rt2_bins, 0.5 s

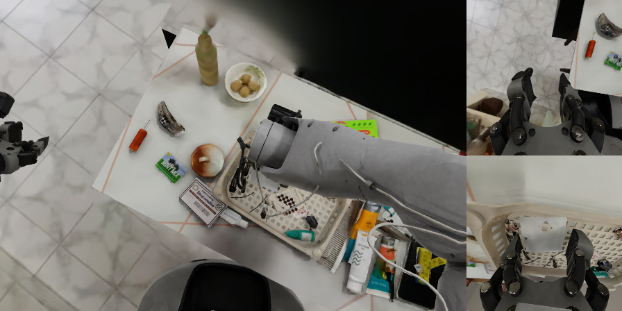R 389 -37 11, 5 0 -100, -23 -97 -1, 79. L 345 443 161, 57 -5 -82, -9 -100 0, 41. Camera 218 22 888, 21 3 -98, 16 -99 0

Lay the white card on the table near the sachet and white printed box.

0 128 128 128 129 128 127 125 128 128 128 128 128 128 168
